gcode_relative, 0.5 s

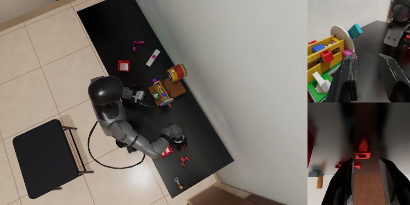R 274 -337 23, 8 -58 -81, 99 12 1, 33. L 219 -32 126, 68 -72 -13, -72 -69 0, 29. Camera 87 -322 1257, 12 25 -96, 90 -44 0

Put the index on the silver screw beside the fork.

T1 G91 G1 X0.1 Y-4.3 Z-6.4 A0.0 B0.0 C0.0 S34.0
